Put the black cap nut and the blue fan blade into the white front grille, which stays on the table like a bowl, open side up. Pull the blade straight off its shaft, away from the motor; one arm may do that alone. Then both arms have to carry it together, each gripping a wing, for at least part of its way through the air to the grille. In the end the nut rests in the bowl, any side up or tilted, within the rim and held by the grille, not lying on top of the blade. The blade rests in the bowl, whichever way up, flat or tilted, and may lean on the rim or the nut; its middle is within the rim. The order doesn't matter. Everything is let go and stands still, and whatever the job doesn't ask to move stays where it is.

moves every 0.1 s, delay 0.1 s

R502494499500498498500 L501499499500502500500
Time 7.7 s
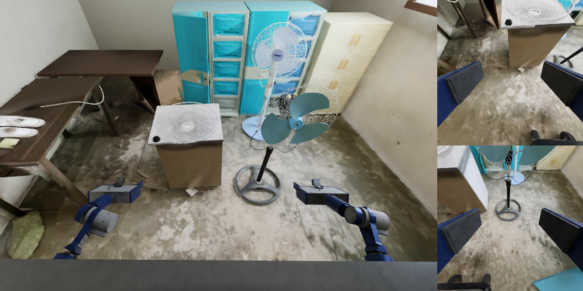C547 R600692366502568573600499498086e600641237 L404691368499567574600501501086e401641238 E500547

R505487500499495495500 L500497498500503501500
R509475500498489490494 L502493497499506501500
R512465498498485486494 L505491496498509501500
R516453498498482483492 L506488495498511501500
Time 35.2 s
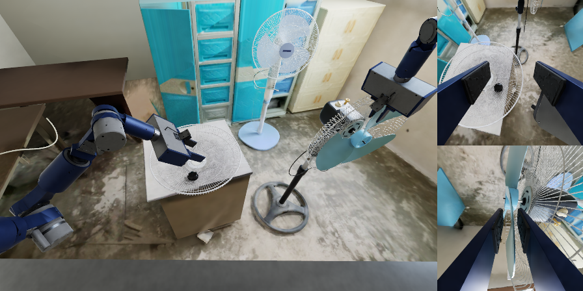C547 R639608382533592521456495590018e633568304 L485628360558575532542506410064e395612299 E500547

R498500500494503497493 L507487495501505500500
R499499500497501498487 L503494498
R499500500499500500489 L501498500
R500501500500500500492
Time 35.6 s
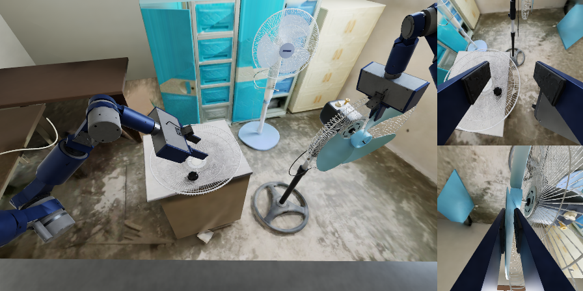C547 R639608382537592513459504591009e626563308 L488623358560574529536507407064e396609302 E500547

R500500500500500500492
R500500500500500500492
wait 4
R501501496
R502501493
R504500487
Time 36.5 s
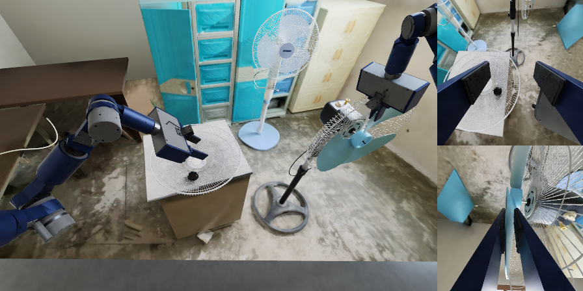C547 R639608381537592513459504591009e627564308 L488623358560574529536507407064e396609302 E500547

R506500482
R509501476
R509501473
R509500475
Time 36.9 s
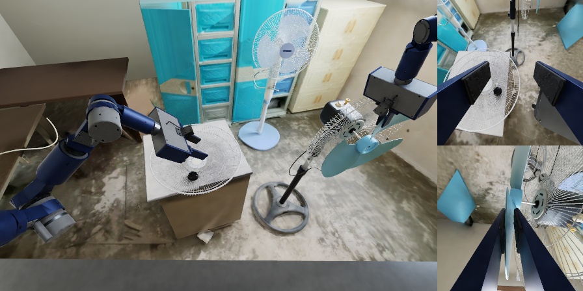C547 R641608373536592512458504591009e634567304 L488623358560574529536507407064e396609302 E500547

R508500478
R506500485
R504501490
R502501496
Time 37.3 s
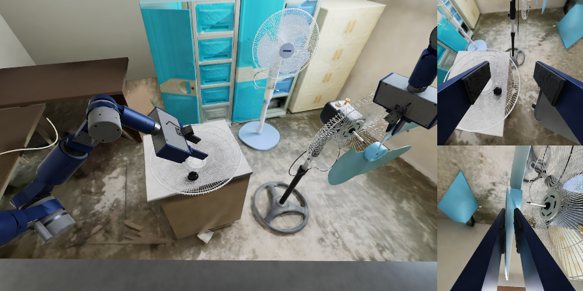C547 R643608365536592512458505591009e640570299 L488623358560574529536507407064e396609302 E500547

hold
hold
hold
R497499498500501502492 L503499499500501500500
R494499497501502504492 L506496498501502500500
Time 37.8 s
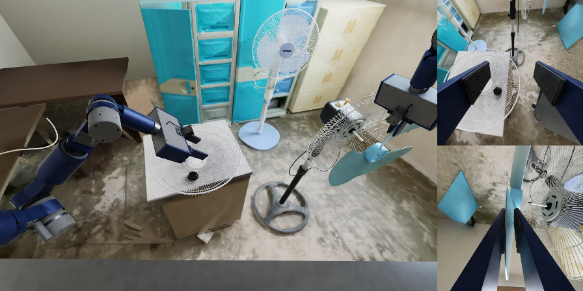C547 R643608364536593512458504591009e641570298 L488623358560574529536507407064e396609302 E500547

R487498494501503507492 L512492497501505499500
R482497491502504510492 L516489496501507500500
R476497488503505513492 L521485495502508500500
R472497485503506516492 L524482494502509499500
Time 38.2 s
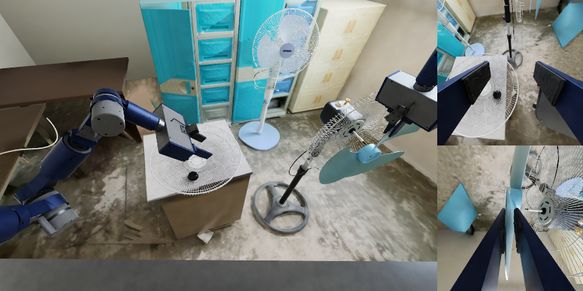C547 R637607361525596513464497593009e642572297 L493619357562574525529508405064e399606305 E500547

R469499482502506518492 L525482494502509499500
R469501481503507518492 L525482494502509500500
R468503480503507518492 L525482494502510500500
R468504480503506518492 L525481494502510500500
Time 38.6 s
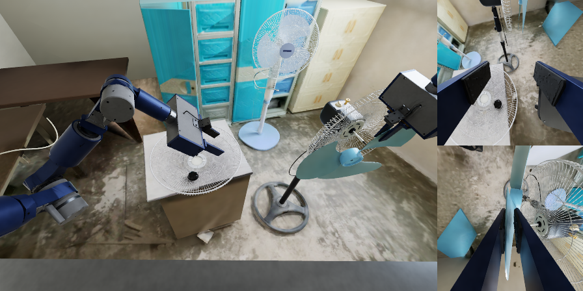C547 R624606354501599516476484596009e644578294 L503612354566573518515511402064e406599309 E500547

R467506479503506519492 L525482493502509500495
R467507478503507519492 L525481493502509499495
R466510478503507518492 L525482494502510499500
R465511478503506518492 L525482494502510500500
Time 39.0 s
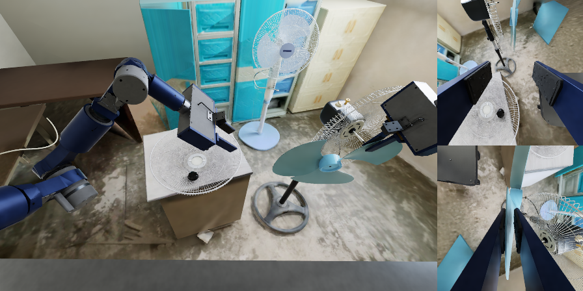C547 R610608345476595522493476597009e645590288 L514605351568573511501514401060e414592313 E500547

R465512477503506518492 L525481493502509500500
R465513478503506517492 L525481493502509499500
R470513481502505514492 L522484494501508499500
R474511484502504512492 L519486495501507500500e524487499
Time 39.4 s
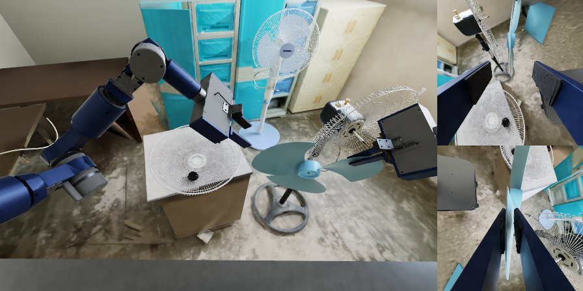C547 R596613335456585529508472596009e641607280 L524598348569572503487516402060e422584315 E500547

R482507490501503509492 L514490496501505500500e521492498
R488505494501502506492 L509494497501503500500
R494502497501501503492 L504497499
R498501499
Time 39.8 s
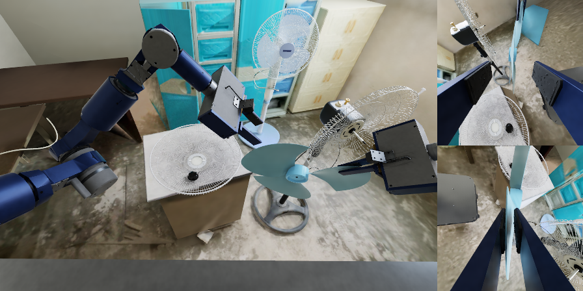C547 R589616331448579532515472595009e636616275 L529594347569572500481518403060e428580314 E500547

hold
hold
L504505500
L508509501499501500500
L515517501499501499490
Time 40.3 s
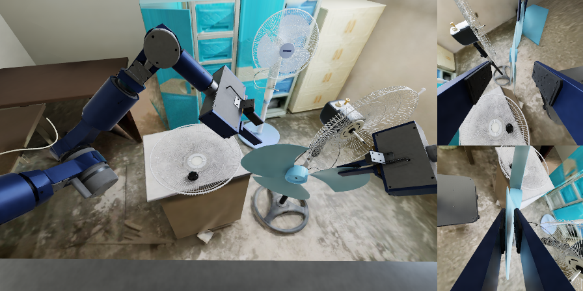C547 R589616331448579532516472595009e636617274 L530595347569572499481517403060e429580314 E500547

L520523501499501499490
L522525500499500500486
L522523500499500500488e519510491
L521521499500500500485e518509491
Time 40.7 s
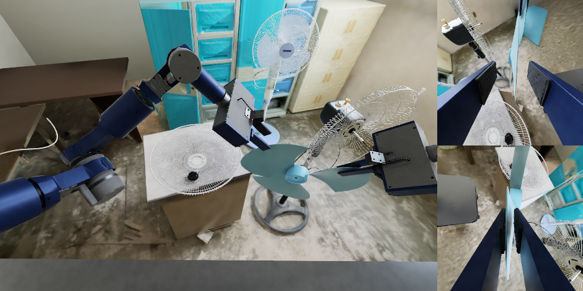C547 R589616331448579532516472595009e636617274 L538604347570572498480516403043e434582312 E500547

L519520499500500500489
L514514499500500500491
L509509499500500500494
L504505500500500500471
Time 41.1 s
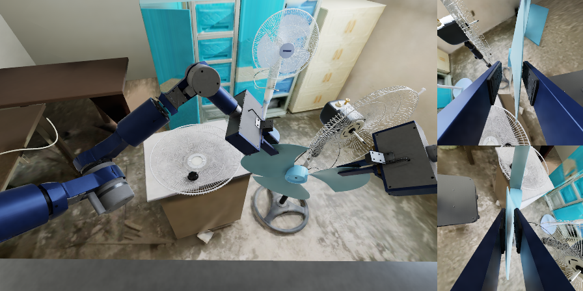C547 R589616331448579532516472595009e636617274 L545611347570572498480516403028e439584309 E500547

L501501500500500500473
L500500501500500500493
L500500501500500500493
L500501500500500500493
